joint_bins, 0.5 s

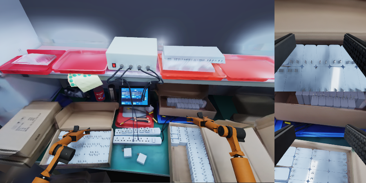R joints 111 -77 -87 -78 17 53 -9, 613 -391 194, 74 1 -67, 2 -100 1, 73. L joints -80 -90 104 -100 16 45 -21, 552 382 137, 73 -1 -68, 2 -100 3, 73. Torso joints 120. Base. Camera 53 0 961, 73 0 -68, 0 -100 0

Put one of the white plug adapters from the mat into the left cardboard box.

128 128 128 128 128 128 128 255 128 128 128 128 128 128 128 255 128 142 123 128
